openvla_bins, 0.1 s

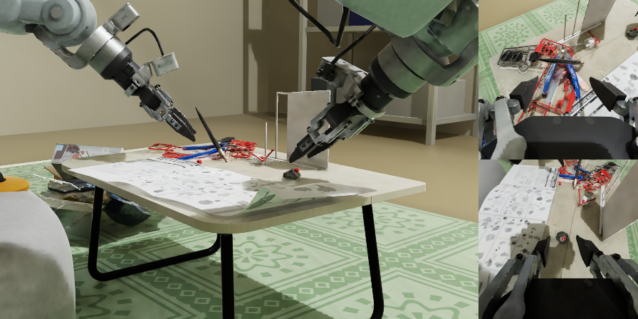R 96 -7 908, -58 57 58, 63 -14 76, 45. L -83 -44 1098, 71 68 20, 8 20 -98, 86. Camera 198, 0 -98 -18

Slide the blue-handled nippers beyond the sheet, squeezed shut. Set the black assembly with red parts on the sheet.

126 130 131 129 128 129 121 130 135 130 128 128 128 232
